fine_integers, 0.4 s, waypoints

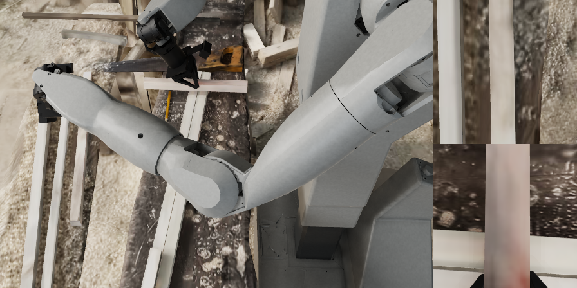R 391 -232 53, -51 2 -86, 3 100 0, 23. L 687 -35 115, 5 -42 -91, -99 -15 1, 89. Camera 291 809 1024, 2 -64 -77, -100 -4 0
39074,-23183,5272,-432,-26004,-150,2335,68743,-3450,11494,21314,-18385,4648,8908

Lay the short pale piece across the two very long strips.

39795,-23811,5791,-490,-26151,-133,0,68757,-3428,11488,21319,-18379,4647,8975
